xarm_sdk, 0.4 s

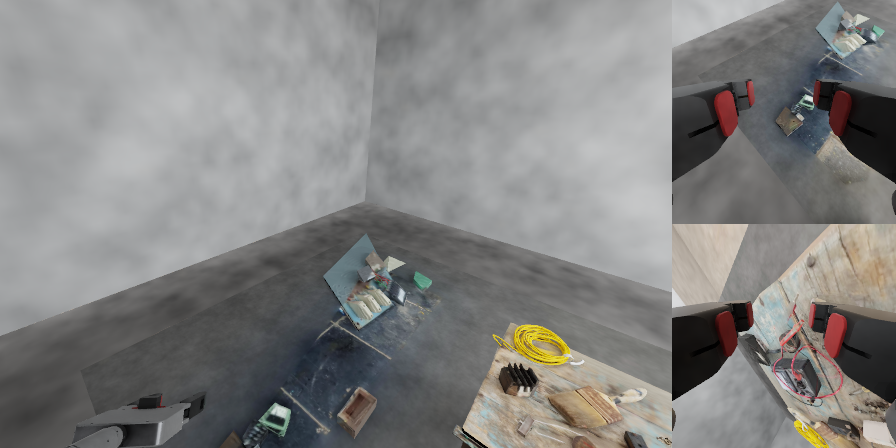R 279 -1080 56, 33 -51 -80, -16 80 -58, 106. L 702 437 -8, 74 4 -67, 2 -100 -3, 106. Base. Camera 121 1 824, 92 -2 -40, 0 -100 3
right.set_servo_cartesian([278.7, -1079.6, 55.8, -144.2, 10.5, -161.4])
right.set_gripper_position(850)
left.set_servo_cartesian([702.2, 437.2, -8.0, -177.3, -47.6, -0.7])
left.set_gripper_position(850)
base.move(0.0, 0.0, 0.0)

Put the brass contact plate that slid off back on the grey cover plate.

right.set_servo_cartesian([256.6, -1081.5, 55.7, -144.2, 10.2, -161.4])
right.set_gripper_position(847)
left.set_servo_cartesian([702.1, 437.4, -8.2, -177.2, -47.6, -0.7])
